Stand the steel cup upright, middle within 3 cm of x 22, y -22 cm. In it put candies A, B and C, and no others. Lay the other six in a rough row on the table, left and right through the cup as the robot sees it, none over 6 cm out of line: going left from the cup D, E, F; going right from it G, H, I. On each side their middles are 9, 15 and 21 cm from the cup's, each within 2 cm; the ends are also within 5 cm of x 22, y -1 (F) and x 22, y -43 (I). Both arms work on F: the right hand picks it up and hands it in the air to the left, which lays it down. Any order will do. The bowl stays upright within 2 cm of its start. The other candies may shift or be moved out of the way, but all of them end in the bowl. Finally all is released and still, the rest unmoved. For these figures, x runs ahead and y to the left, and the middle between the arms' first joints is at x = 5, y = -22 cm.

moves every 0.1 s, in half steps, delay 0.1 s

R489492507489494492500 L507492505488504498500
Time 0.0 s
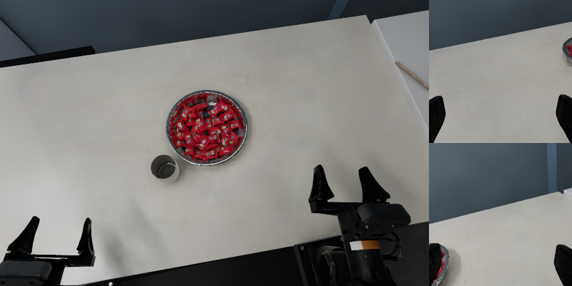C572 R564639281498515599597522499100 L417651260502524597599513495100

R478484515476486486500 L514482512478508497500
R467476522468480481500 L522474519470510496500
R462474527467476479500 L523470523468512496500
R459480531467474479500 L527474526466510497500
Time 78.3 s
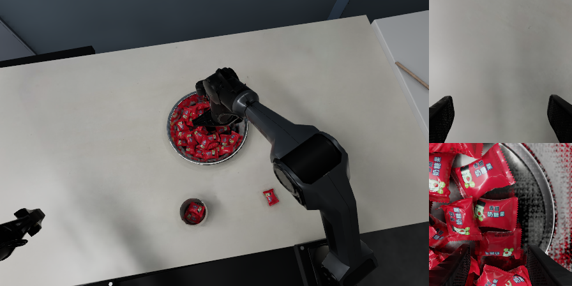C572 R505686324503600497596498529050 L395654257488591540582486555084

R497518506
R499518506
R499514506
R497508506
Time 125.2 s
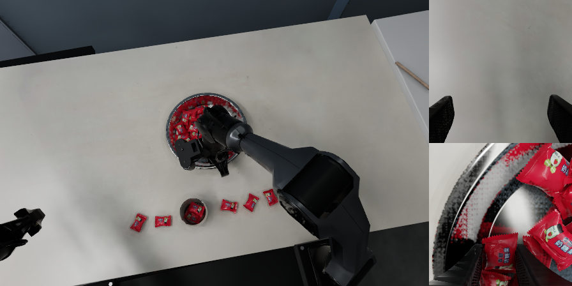C572 R499690304501600499469502595029 L395654257488591540582486555084

R494504497
R496504497
R496504497
R498504498
R500504498
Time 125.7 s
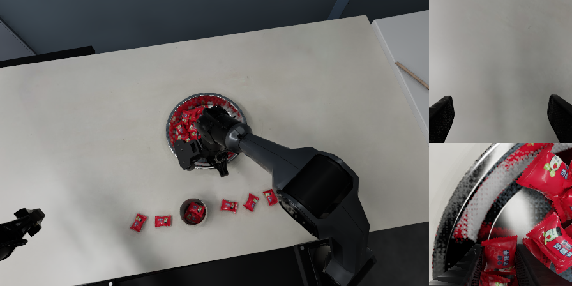C572 R498690303500600499468501595029 L395654257488591540582486555084

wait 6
R502502498498500498495 L500500500498500500495
R500502498498500498495 L500500500500500500495
R502502498498500498492 L500500500500500500492
R500500500500500500495 L500500500500500500492
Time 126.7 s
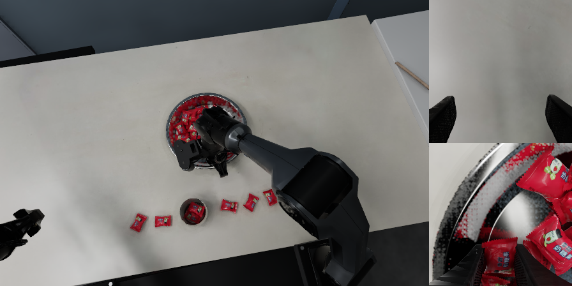C572 R498690303500600499468501595027 L395654257489591540582486555079

R500500502500500500495 L500500500500500500492
R500500500500500500506 L500500500500500500492
L500500500500500500492
L500500500500500500493
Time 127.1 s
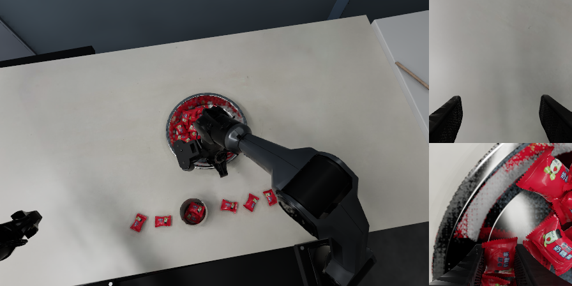C572 R498690303500600499468501595026 L395654257489591540582486555067

hold
hold
hold
hold
